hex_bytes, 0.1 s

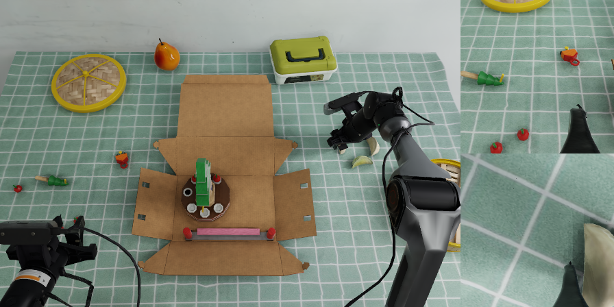R 308 828 483, -8 98 17, 90 0 43, 48. L -303 647 199, 0 52 85, 100 0 0, 35. Camera 851, 0 88 47, 100 0 0

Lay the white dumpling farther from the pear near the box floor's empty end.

8017FE808800800800848800800800800800800A40
